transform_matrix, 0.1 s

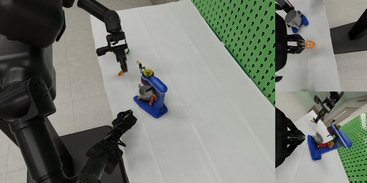R 345 -58 86, 54 77 -34, 60 -64 -49, 0. L 385 254 80, 14 -25 -96, 15 96 -23, 17. Camera 242 -662 1050, 14 60 -79, 97 -23 0
right matrix: 0.589 0.597 0.544 0.345 -0.065 -0.637 0.768 -0.058 0.805 -0.488 -0.336 0.086; gripper: 0.000
left matrix: -0.979 0.147 0.141 0.385 0.108 0.962 -0.252 0.254 -0.173 -0.232 -0.957 0.080; gripper: 0.017

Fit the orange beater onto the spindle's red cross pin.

right matrix: 0.590 0.596 0.544 0.345 -0.065 -0.637 0.768 -0.058 0.805 -0.489 -0.338 0.086
left matrix: -0.941 0.222 0.256 0.388 0.141 0.944 -0.299 0.241 -0.308 -0.245 -0.919 0.087; gripper: 0.003
